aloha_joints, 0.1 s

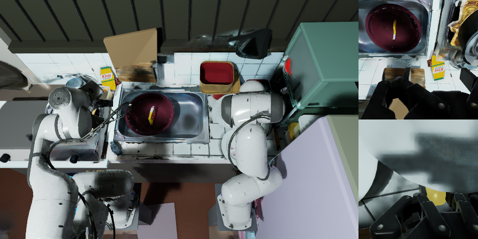R joints -158 -30 145 -140 19 174 70, 485 -508 121, 11 -27 -96, 98 -12 15, 38. L joints 2 -64 7 -160 4 126 5, 348 359 512, 49 2 -87, 1 100 2, 89. Camera -194 -25 1369, 48 2 -88, 1 -100 -1
[0.041, -1.116, 0.120, -2.799, 0.074, 2.202, 0.093, 1.00, -2.760, -0.522, 2.522, -2.441, 0.328, 3.030, 1.224, 0.43]

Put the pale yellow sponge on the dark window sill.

[0.041, -1.116, 0.120, -2.799, 0.074, 2.202, 0.093, 1.00, -2.742, -0.550, 2.509, -2.429, 0.329, 3.039, 1.237, 0.00]
